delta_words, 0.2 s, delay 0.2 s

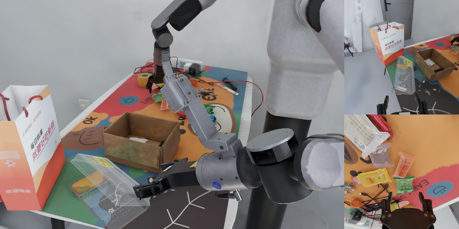R -56 510 1099, -9 95 29, -96 0 -28, 70. L -36 377 409, -65 56 51, 63 4 77, 70. Camera 570, 0 50 87, 100 0 0

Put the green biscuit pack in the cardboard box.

R left 1 down 21 away 8 cw 1 open 1
